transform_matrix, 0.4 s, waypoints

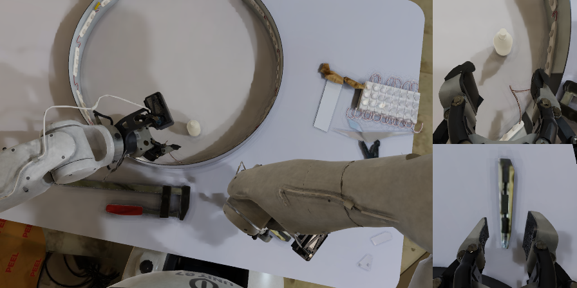R 212 -122 68, -15 -27 -95, -89 46 0, 44. L 370 145 95, 41 -58 -70, -81 -59 0, 65. Camera 220 3 897, 18 3 -98, 19 -98 0
right matrix: -0.440 -0.886 -0.145 0.212 -0.844 0.463 -0.272 -0.122 0.308 0.003 -0.951 0.068; gripper: 0.044
left matrix: 0.414 -0.810 0.415 0.370 -0.570 -0.586 -0.576 0.145 0.710 0.002 -0.704 0.095; gripper: 0.065

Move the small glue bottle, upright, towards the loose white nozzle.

right matrix: -0.604 -0.792 -0.095 0.265 -0.782 0.611 -0.124 -0.157 0.157 -0.001 -0.988 0.058; gripper: 0.036
left matrix: 0.413 -0.811 0.415 0.403 -0.570 -0.586 -0.576 0.103 0.710 0.002 -0.704 0.043
